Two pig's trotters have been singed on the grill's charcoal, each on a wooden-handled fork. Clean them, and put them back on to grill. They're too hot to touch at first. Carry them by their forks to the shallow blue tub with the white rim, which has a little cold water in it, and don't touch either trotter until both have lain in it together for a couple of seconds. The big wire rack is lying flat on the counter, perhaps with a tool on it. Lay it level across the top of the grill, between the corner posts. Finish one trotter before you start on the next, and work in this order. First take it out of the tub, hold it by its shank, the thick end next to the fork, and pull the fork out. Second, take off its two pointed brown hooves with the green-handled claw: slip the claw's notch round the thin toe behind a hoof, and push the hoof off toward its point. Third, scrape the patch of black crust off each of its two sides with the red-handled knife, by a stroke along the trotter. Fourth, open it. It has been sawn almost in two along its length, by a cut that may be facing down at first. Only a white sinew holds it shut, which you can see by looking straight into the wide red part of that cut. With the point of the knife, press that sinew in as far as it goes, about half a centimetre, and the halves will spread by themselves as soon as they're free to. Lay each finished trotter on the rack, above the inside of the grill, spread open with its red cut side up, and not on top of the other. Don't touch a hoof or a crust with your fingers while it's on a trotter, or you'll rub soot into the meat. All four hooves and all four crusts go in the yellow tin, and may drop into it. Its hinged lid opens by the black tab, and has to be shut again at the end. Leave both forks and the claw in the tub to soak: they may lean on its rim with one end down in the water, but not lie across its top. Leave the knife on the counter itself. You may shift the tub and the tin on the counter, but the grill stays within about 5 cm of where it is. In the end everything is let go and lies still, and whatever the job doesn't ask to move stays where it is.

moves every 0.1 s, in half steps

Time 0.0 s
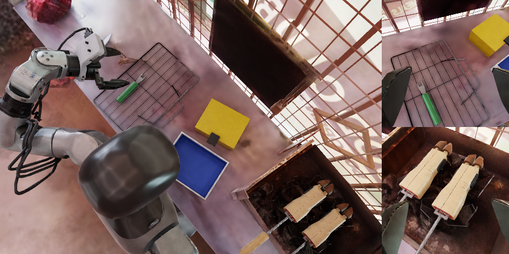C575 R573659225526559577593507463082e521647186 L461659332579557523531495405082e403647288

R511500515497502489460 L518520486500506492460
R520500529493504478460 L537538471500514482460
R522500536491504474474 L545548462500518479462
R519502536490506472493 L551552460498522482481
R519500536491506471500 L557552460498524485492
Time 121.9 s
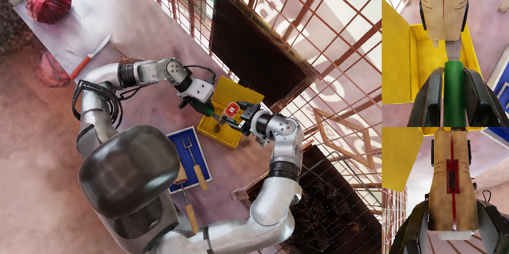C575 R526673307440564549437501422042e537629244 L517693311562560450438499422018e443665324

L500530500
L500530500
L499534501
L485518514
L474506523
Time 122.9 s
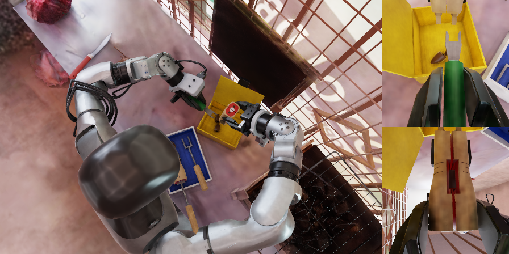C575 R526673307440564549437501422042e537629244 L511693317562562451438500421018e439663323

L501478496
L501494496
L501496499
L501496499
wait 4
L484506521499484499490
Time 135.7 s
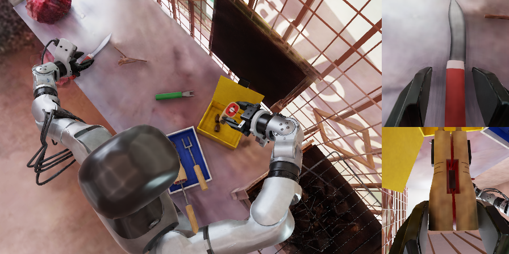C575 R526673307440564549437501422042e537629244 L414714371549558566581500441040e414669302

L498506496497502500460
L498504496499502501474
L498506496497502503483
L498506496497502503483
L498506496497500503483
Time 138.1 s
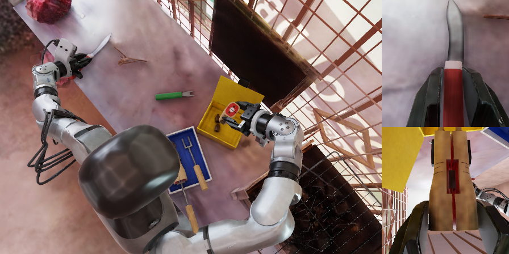C575 R526673307440564549437501422042e537629243 L415714371549557565580499440019e413668302

L497506495
L498506496
L498506496
L498506496
L498506496
L497506495
R494506492 L508478494499504501490
R488512484501502501490 L519450490499508499490
R486514482 L530438497500510494490
R485516481 L561438503506518487490
R485516481501500501490 L575452497508524485490
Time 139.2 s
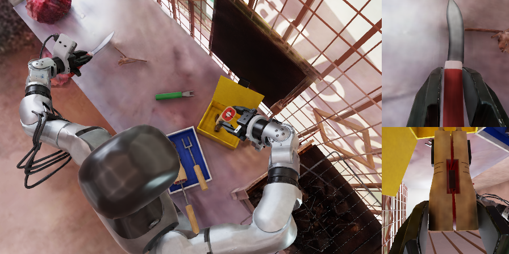C575 R524675305440563550436501423042e538628241 L420706368555558560575498434019e409663299

R486514480 L577462488506526484490
R489510488 L577464486506526484490
R494508492 L577464483505528486490
R498504496 L575466481505528486490
R500504497 L575466479502528486490
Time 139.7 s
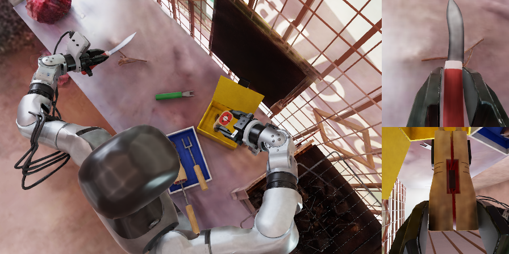C575 R522676303440562550436501423042e539628239 L436700365571550549559494420019e408661297

L578464476502530486490
L575464473503528487490
L573466469503528487490
L576468466503530487490
Re495494506 L573470466503530487490
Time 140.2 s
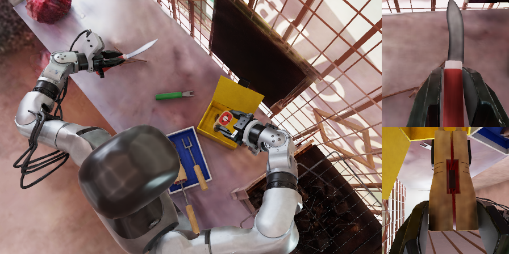C575 R522676303440562550437501423042e539628239 L452694358584544533540491409019e408660298

Re495492506 L574472464505530486490
L576472463505530486490
L576472463508528485490
R499496501 L576474463508528485490
R499496501 L577476464507528483490
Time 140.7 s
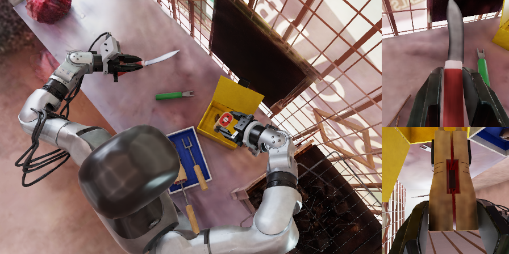C575 R523677302440563550436501423042e538627240 L467689350593534515519491402019e409661300

R499496501 L573480466506526484490
L573482466506528487490
L574484464506530490490
L576484466506528490490
L574488464505528494490
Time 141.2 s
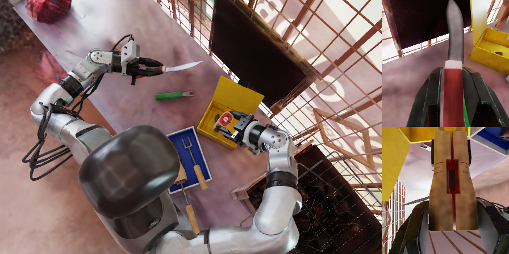C575 R523677302440563550436501423042e538627240 L482686344597525498500493400019e413664305

L576490463505530497490
L573492463506530500490e539514535
L571496459504530504490
L571496456506532508490
L557500460506530511490
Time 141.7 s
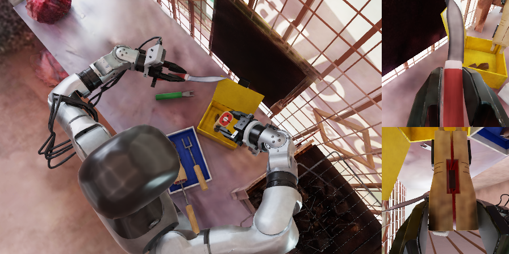C575 R522677302440562550436501423042e538627240 L500683336594526476475498403019e423666314

L556500458507530517490
L558502455510532522490
L542502468508524518490
L536508465508522521490
L538506464511524523490
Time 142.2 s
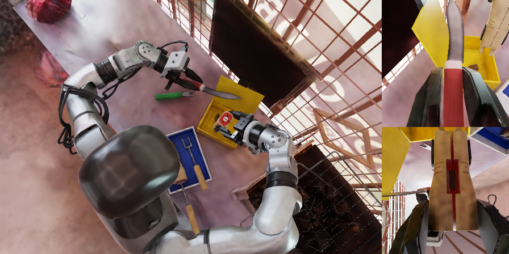C575 R522677302440562550436501423042e538627240 L511683328583539460457499410019e432664321

L532498470511520518490
L525508472511518521490
L525506472511518521490
L531496471514518518490
L517502481509512514490
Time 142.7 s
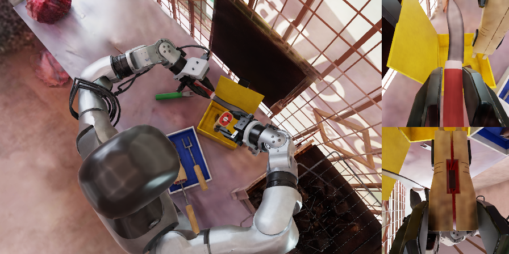C575 R522677302440562550436501423042e538627240 L517683322571553453445499416019e442661325

L513502485506510511490
L518496486507510507490
L519492488507510507490
L516494491509508508490
L516492491509508505490
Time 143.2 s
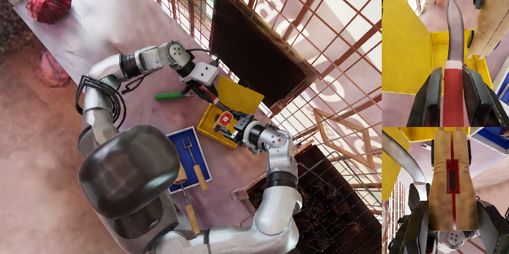C575 R522677302440562550436501423042e538627240 L520684319563560451440497420019e448660326

L516492491509508505490
L515490492507508504490
L513490498506506502490
L508490500
L507488501
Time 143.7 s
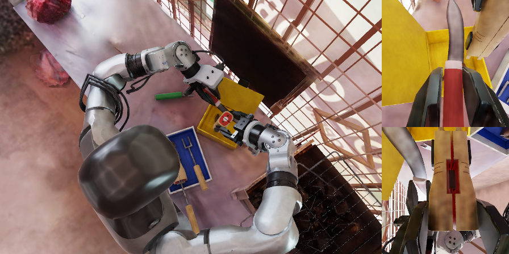C575 R522677302440562550436501423042e538627240 L521685317558564450437496422019e451660326

L508486500504500496490
L508486500504500496490
L508484500502502494490
L510484501502502494490
L510484501504502493490
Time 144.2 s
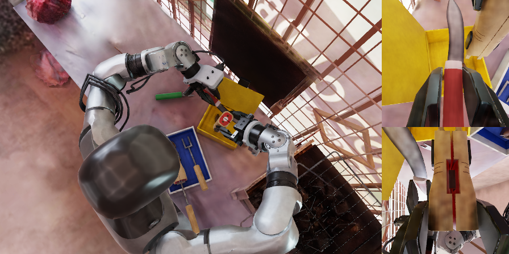C575 R522677302440562550436501423042e538627240 L521685317558565450437496422019e451660326

L510484501502502494490
L508484500502502494490
L508484500504502496490
L508484500504502496490
L508484500504502496490
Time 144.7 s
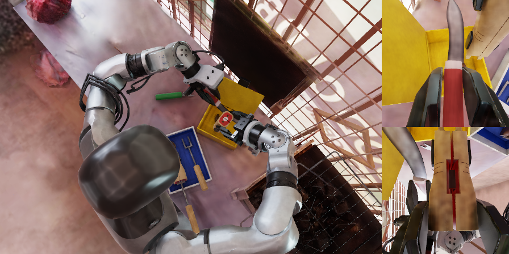C575 R522677302440562550436501423042e538627240 L521685317558565450437496422019e451660326

L508484500504502493490
L508484500504502493490
L508484500504502493490
L510484501504502496490
L510484501504502496490
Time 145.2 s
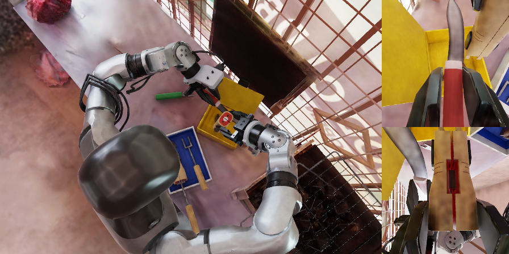C575 R522677302440562550436501423042e538627240 L521685317558564450437496422019e451660326

L509484502504500496490
L507486501502500494490
L507484501502502494490
L508484500504502493490
L510482501504502493490
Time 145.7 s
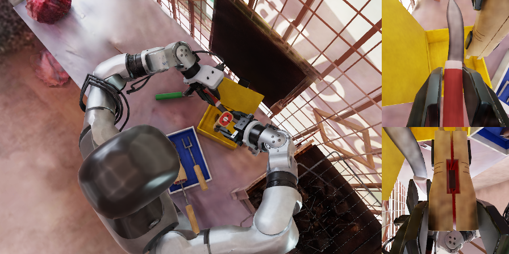C575 R522677302440562550436501423042e538627240 L521685317558565450437496422019e451660326

L510482501502502494490
L507484501502502494490
L505478494504500493490
L503472484504502490490
L503468479504500490490
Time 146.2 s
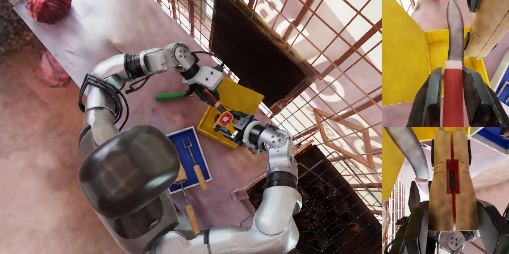C575 R522677302440562550436501423042e538627240 L520685317558565451437497422019e450660326

L503468476501502490490
L503482484501502490490
L504496493501502493490
L505504497501502493490
L505508497502502494490
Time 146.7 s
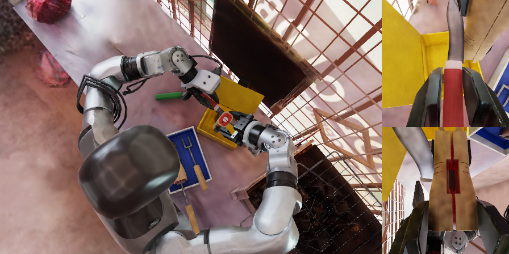C575 R522677302440562550436500423042e538627240 L520685314560563451438498422019e448660326

L505512497502502494490
L504514498
R500498503 L506518500
L509516502502504494490
L510518504
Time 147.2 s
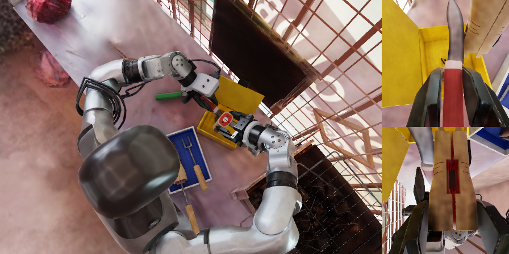C575 R522677302440562550436500423042e538627239 L520691314561562451438499422019e447663325

L509518505
R500480500 L510508504
R501462499 L512498505
R504450498 L510490504
R503452497 L510488504
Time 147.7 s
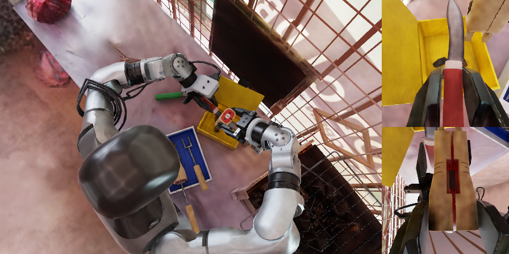C575 R523670303441562551436502423042e537625239 L520694315560562450437498422019e447665324

R516470515 L504486496
R532484534 L499486489
R542496546 L495482482504502496490
R548500548 L496478480
R535516533 L501464484502502494490
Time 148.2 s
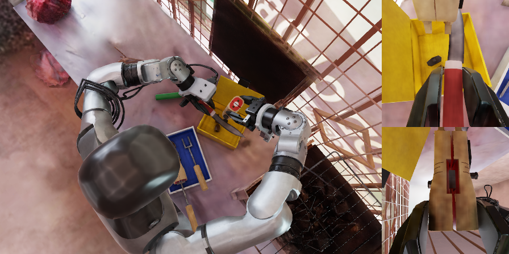C575 R529669311440563550437501422042e536628247 L518694313559563451437499422019e446665324

R521530519 L506452490501502493490
R509524502 L508460497
R501528501 L510458498
R500530500 L510460498
R501536499 L511456499
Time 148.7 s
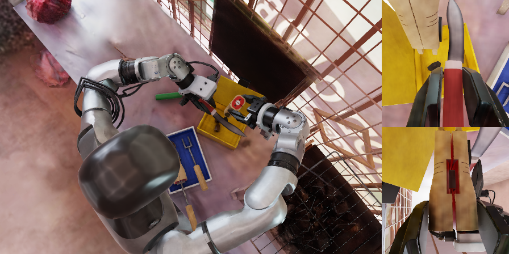C575 R530674312440561551436501423042e536634250 L518688312560563451437499422019e446662325

R503528497 L508464500
R503518497 L507468498
R503510497 L507468498
R501508496 L507466498
R501508496 L508464500
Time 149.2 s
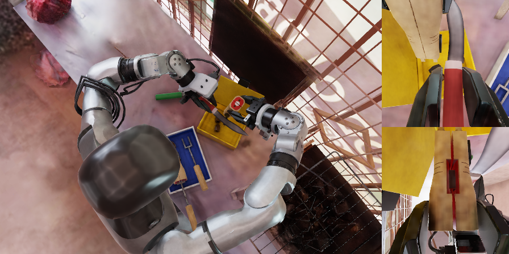C575 R530676313440561551436502423042e536635250 L518685312560563451437499422019e446661326

R502510494 L508466500
R502508494 L508470500
R502508494 L507478498
R502508494 L507480498
R502508494 L507482498
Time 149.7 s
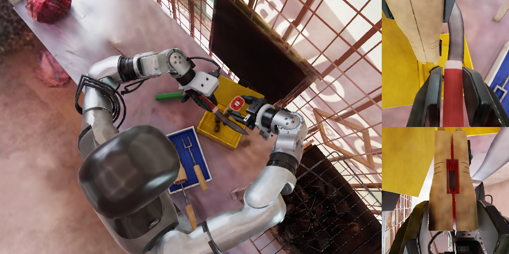C575 R530676313440561551436502423042e536635250 L518683312560563450437499422019e447660326

R502508494 L507482501
R501506496 L508482500
R501506496 L508482500
R501506496 L507482501
R501506496 L507482501
R501506496 L507482501
R501506496 L508482500
R501506496 L507482501
R500504497 L508482500
L508482500
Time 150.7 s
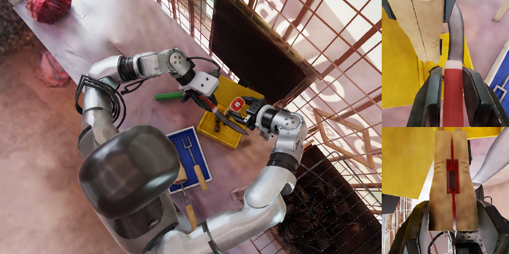C575 R530676312440562551436501423042e536635250 L518683312560563450437499422019e447660326

L508482500
L508482500
L508482500
L508482500
L508482500
L506486500
L503492500
L501496499
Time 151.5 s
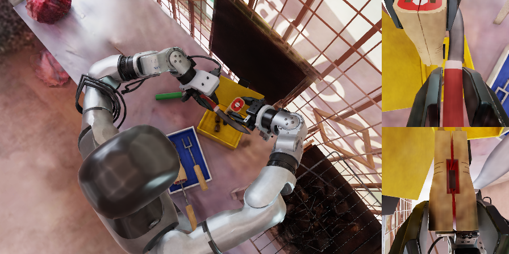C575 R530677312440562550436501423042e536635250 L519681312561562451437501422019e448659326

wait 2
L504500504499500501490
L509504508500498503490
L512508513
L511514518500496506490
L508520515
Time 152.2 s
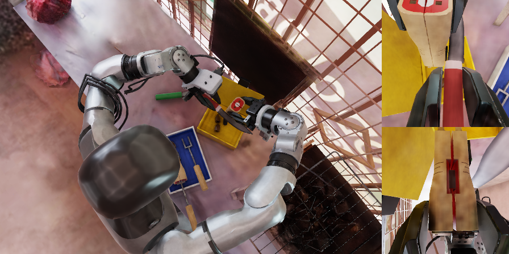C575 R530677312440562550436501423042e536635250 L521681312560562449436498423019e449659326

L505524512
L501528511
L499530510
L501530511
L501530511
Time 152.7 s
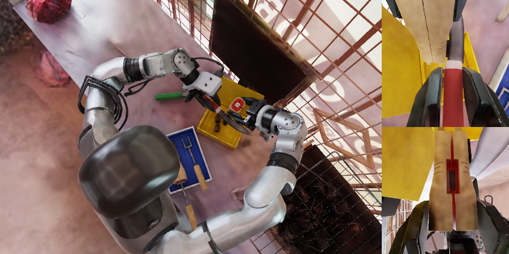C575 R531677312441563550436501423042e536635250 L521685313560562449436498423019e449662326

L498536511504496501490
L496536510504496501490
L498532506
L496532504
L488508492
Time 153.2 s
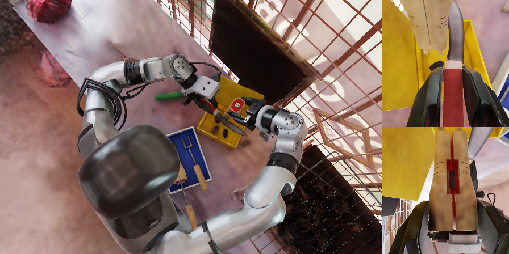C575 R531677312440563550436501423042e536635250 L520692313560562449437497422019e448664325

L480484477
L485478478
L492486485
L498498496
hold
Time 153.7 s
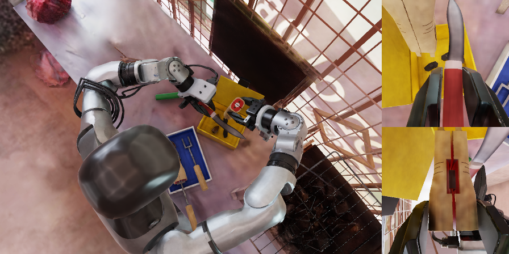C575 R530677312440562550436501423042e536635250 L518690311560563451438499422019e444663325

hold
hold
R500478506505506507490 L476496518
R499458510509512514490 L453490538
R499442516512518519490 L439482550
R498458511508512512490 L465482533
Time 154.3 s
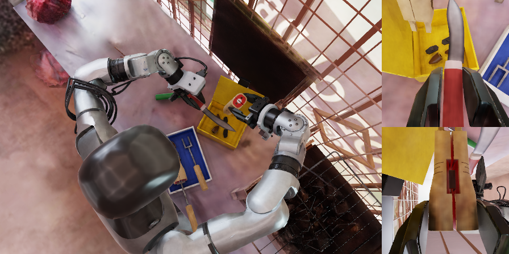C575 R530670314439555557431499428042e537633248 L510689317560564452439499421019e438660324

R497454513508514515490 L465480533500502494490
R495446514511516518490 L455482538497500495490
R497438516512518519490 L448482547
R493432520513520522490 L462478536494494486490
R493424523514524526490 L472478529488490481490
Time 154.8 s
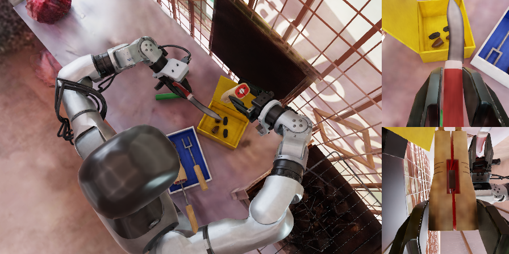C575 R530660316441545567424496436042e537629245 L501687323562562451439498421019e431656322

R494442516511518521490 L484482518489492482490
R491442516513518522490 L495480514487488478490
R489434522514522523490 L496484507483484474490
R485420526517526529490 L495486506476478470490
R479422530517528532490 L499480507475476467490
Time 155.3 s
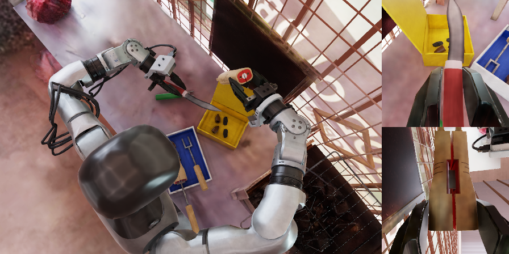C575 R529645321450525583414486452042e537624240 L497686325577542452449494414019e425658318

R473436530517526532490 L500478508475476467490
R469446529519526533490 L498480509477476469490e478542470
R463462526519526533490e508516494 L496480507476476470490e480542469
R463474523520526534490 L495482506474476472490
R466482518519526533490 L493482505473476476490
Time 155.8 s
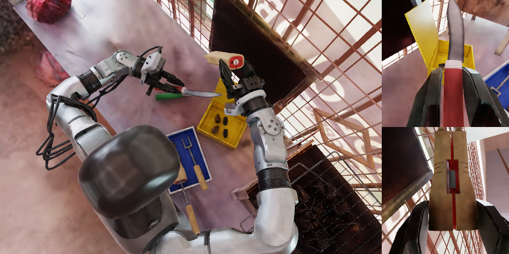C575 R523639327466506594410469469042e538626239 L496683327591515462464486408019e420667311

R468476515522526533490 L495484503472476475490
R472476510522524533490 L495482503472476475490
R472476507520524534490 L493484502472474475490
R471478506520524534490 L490482499473474476490
R466478505519522536490 L490482496473476476490
